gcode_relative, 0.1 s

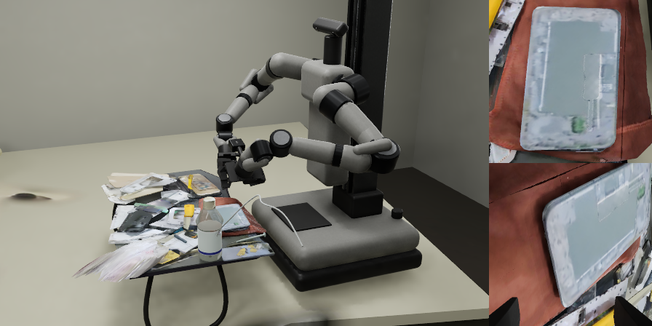R 333 -70 90, 19 70 -69, 18 66 73, 49. L 375 146 170, 1 -65 -76, -100 0 -1, 88. Camera 921 1696 840, -32 -88 -34, -94 35 0

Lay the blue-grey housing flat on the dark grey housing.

M2
